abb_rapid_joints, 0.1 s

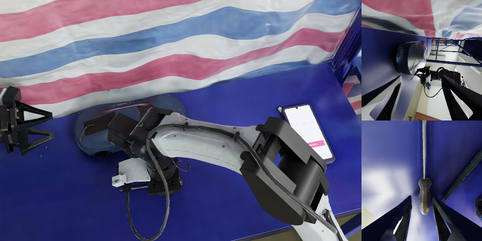R joints 46 126 96 -64 0 -38, 280 -24 20, -4 -5 -100, 99 -12 -4, 42. L joints 8 143 115 -86 74 24, 445 211 106, 3 -97 -25, 2 -25 97, 78. Camera -22 10 833, 49 -11 -86, -23 -97 0
T_ROB_R: MoveAbsJ [45.6,125.8,96.0,-64.0,0.3,-37.6], vmax, fine, tool0;
T_ROB_R: g_MoveTo 42.4;
T_ROB_L: MoveAbsJ [8.1,142.8,114.7,-85.8,74.4,24.0], vmax, fine, tool0;
T_ROB_L: g_MoveTo 77.8;

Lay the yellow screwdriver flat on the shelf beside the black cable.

T_ROB_R: MoveAbsJ [45.6,123.1,105.3,-73.5,0.4,-37.5], vmax, fine, tool0;
T_ROB_R: g_MoveTo 43.7;
T_ROB_L: g_MoveTo 78.0;
